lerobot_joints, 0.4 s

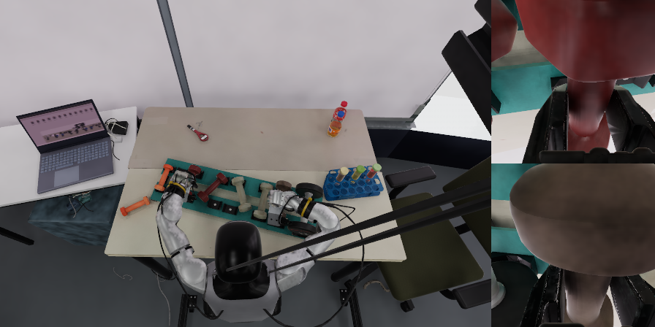R joints -81 -66 71 -13 -25 -20 83, 298 -163 96, 29 -22 -93, 30 95 -13, 32. L joints -103 48 -108 47 76 -51 7, 424 212 85, 45 2 -89, 28 95 16, 26. Camera -126 -12 1092, 53 -2 -85, -4 -100 -1
{"right_j1.pos": -80.5, "right_j2.pos": -66.1, "right_j3.pos": 70.9, "right_j4.pos": -12.8, "right_j5.pos": -24.8, "right_j6.pos": -19.8, "right_j7.pos": 83.4, "right_grip.pos": 39, "left_j1.pos": -102.9, "left_j2.pos": 48.1, "left_j3.pos": -107.6, "left_j4.pos": 47.3, "left_j5.pos": 76.0, "left_j6.pos": -50.9, "left_j7.pos": 6.8, "left_grip.pos": 32}

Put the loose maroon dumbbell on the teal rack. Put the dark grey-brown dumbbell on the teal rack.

{"right_j1.pos": -75.3, "right_j2.pos": -65.9, "right_j3.pos": 72.5, "right_j4.pos": -14.6, "right_j5.pos": -31.0, "right_j6.pos": -15.6, "right_j7.pos": 79.5, "right_grip.pos": 0, "left_j1.pos": -97.9, "left_j2.pos": 50.5, "left_j3.pos": -105.8, "left_j4.pos": 42.3, "left_j5.pos": 75.0, "left_j6.pos": -42.7, "left_j7.pos": 2.1, "left_grip.pos": 0}
